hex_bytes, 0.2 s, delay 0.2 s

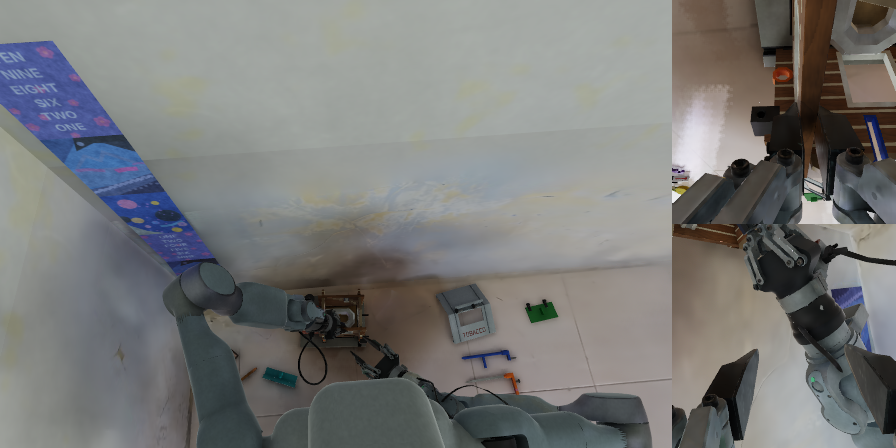R 58 1256 192, -69 37 62, -70 -14 -70, 55. L 22 1440 274, 50 87 1, -2 0 100, 8. Camera 1572, -1 91 41, 100 1 0

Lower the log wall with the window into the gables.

80080080080080080072A8247FE83A800800800FFF
